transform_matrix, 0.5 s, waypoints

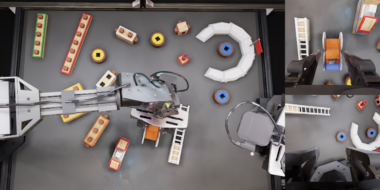R 9 -253 223, 26 21 -94, 95 -23 21, 50. L -1 -35 66, -26 6 -96, 22 98 0, 54. Camera 3 0 712, 14 0 -99, 0 -100 0
right matrix: 0.170 0.950 0.261 0.009 0.951 -0.227 0.209 -0.253 0.258 0.213 -0.943 0.223; gripper: 0.050
left matrix: -0.942 0.216 -0.257 -0.001 0.208 0.976 0.060 -0.035 0.264 0.003 -0.964 0.066; gripper: 0.054

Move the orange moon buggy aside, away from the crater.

right matrix: 0.170 0.950 0.262 0.009 0.951 -0.228 0.208 -0.253 0.258 0.214 -0.942 0.223
left matrix: -0.941 0.220 -0.258 0.000 0.213 0.975 0.057 -0.035 0.264 -0.001 -0.965 0.069; gripper: 0.000
